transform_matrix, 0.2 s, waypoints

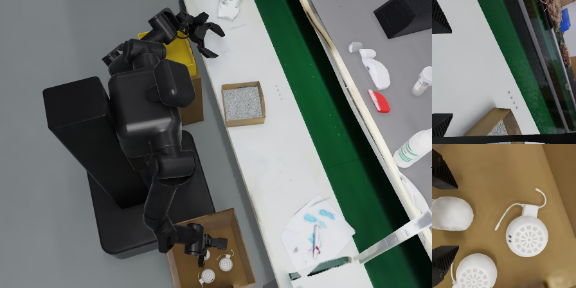R 28 -429 -362, 1 -12 -99, -37 -92 11, 82. L 365 393 118, 71 -38 -59, -53 -85 -9, 108. Camera 14 -705 1721, 11 37 -92, 96 -28 0
right matrix: 0.931 -0.365 0.011 0.028 -0.361 -0.924 -0.123 -0.429 0.055 0.110 -0.992 -0.362; gripper: 0.082
left matrix: 0.468 -0.526 0.710 0.365 -0.378 -0.845 -0.377 0.393 0.799 -0.092 -0.594 0.118; gripper: 0.108

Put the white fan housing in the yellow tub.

right matrix: 0.933 -0.360 0.008 0.028 -0.356 -0.927 -0.122 -0.428 0.052 0.111 -0.993 -0.371; gripper: 0.083
left matrix: 0.466 -0.528 0.710 0.365 -0.379 -0.844 -0.378 0.394 0.799 -0.093 -0.594 0.118
